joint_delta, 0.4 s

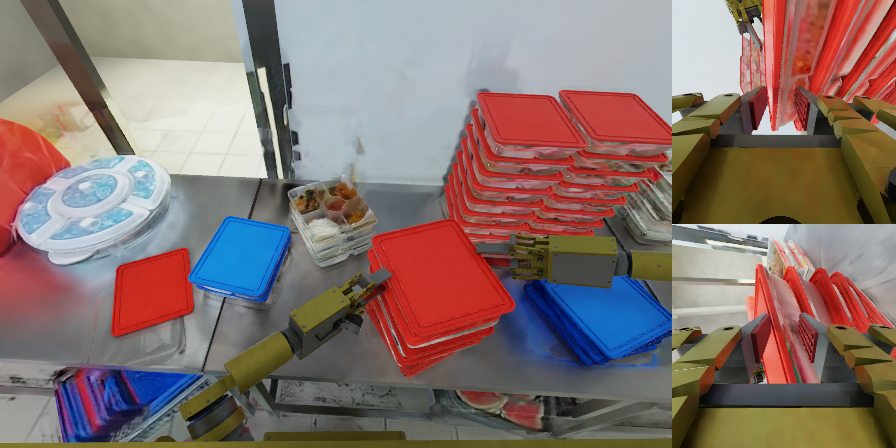R joints -106 24 -105 107 -47 40 -3, 445 -314 268, 38 83 -41, -17 -37 -91, 31. L joints -73 -93 161 -112 43 33 65, 384 -89 268, 62 -76 -20, -13 16 -98, 32. Torso joints 359. Base. Head 0 49. Camera 64 0 810, 65 -1 -76, -1 -100 0

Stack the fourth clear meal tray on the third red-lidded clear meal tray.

R495496559424538593471501 L532548457465481426523501 E500500
